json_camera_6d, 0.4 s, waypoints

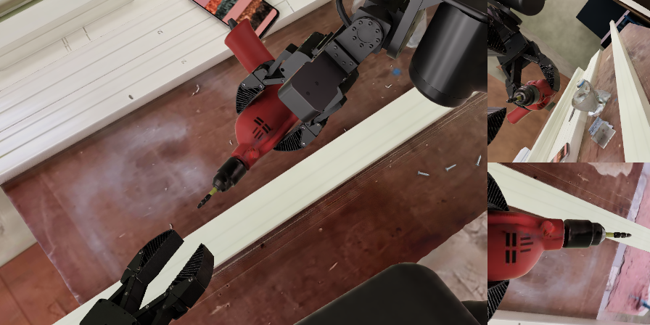R 26 -52 926, -51 45 73, -71 -70 -7, 64. L -69 106 837, 58 -74 33, -68 -23 70, 52. Camera 1114, 0 -21 -98
{"right": {"position": [0.026, -0.052, 0.926], "rotation": [-0.479, 0.561, -0.675, -0.713, -0.697, -0.074], "gripper": 0.064}, "left": {"position": [-0.069, 0.106, 0.837], "rotation": [0.441, 0.631, 0.638, -0.683, -0.226, 0.695], "gripper": 0.052}}

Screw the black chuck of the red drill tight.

{"right": {"position": [-0.044, -0.060, 0.987], "rotation": [-0.799, 0.211, -0.564, -0.347, -0.926, 0.146], "gripper": 0.024}, "left": {"position": [-0.069, 0.110, 0.836], "rotation": [0.450, 0.638, 0.625, -0.673, -0.218, 0.707], "gripper": 0.052}}
